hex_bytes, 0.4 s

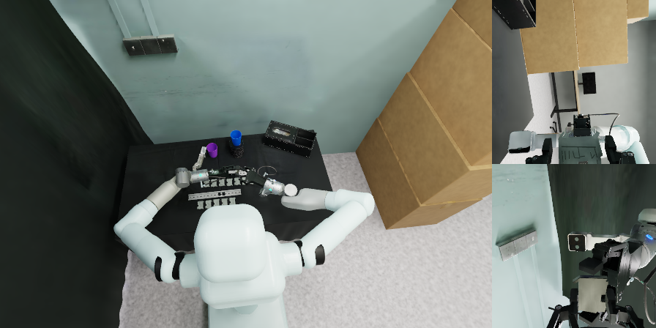R -55 1084 614, -91 -8 41, -41 2 -91, 30. L -73 1087 622, 98 9 19, 10 -99 -5, 59. Camera 1336, -2 85 52, 100 2 0

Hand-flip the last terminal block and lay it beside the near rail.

8097FB7FD800800800AC180180B8077FB7FA80178C
